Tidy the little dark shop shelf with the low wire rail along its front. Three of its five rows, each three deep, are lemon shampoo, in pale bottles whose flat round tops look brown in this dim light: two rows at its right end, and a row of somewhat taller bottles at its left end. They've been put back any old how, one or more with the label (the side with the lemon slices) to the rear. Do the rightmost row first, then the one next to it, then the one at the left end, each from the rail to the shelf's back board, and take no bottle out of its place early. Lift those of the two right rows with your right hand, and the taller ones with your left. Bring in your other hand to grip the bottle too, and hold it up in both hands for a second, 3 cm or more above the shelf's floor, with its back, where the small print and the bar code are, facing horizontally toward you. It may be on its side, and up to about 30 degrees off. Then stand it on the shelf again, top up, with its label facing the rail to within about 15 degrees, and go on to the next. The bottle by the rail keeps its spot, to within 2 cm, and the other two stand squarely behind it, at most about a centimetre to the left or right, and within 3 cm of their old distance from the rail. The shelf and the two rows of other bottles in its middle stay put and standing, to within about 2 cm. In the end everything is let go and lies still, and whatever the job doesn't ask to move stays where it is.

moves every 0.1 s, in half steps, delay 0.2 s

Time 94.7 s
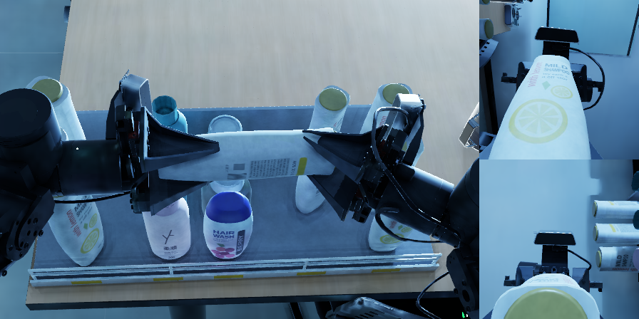C558 R526638336411499546499600499042 L504639331600500509500400501051

R498498496
R498498496
R498498496
hold
hold
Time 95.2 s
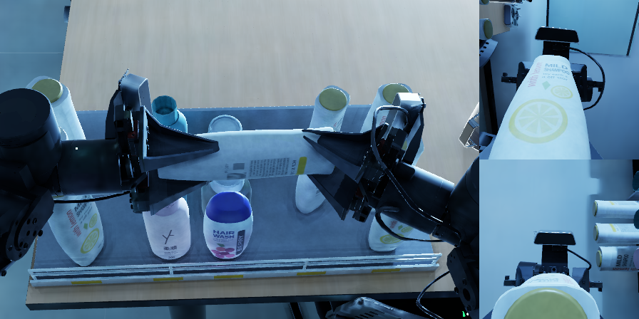C558 R526638336411500546499600500042 L504638331600500509500400501051

hold
hold
R498508498500498500540 L500500500
R498514498500498500540 L500498500
R500518500498500500534 L502496500536500504490
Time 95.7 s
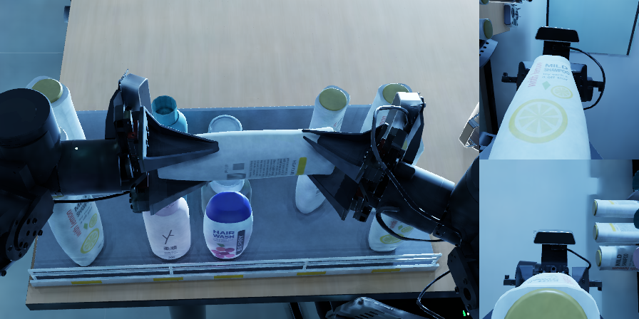C558 R526638336411500546500600500044 L504639331600500509500400501051

R504526508494506500515 L502490498576500506490
R503522510494508500500 L500486498612500508490
R504516508494508500500 L500484498630500509490
R506512508494510502500 L500482496640502512490
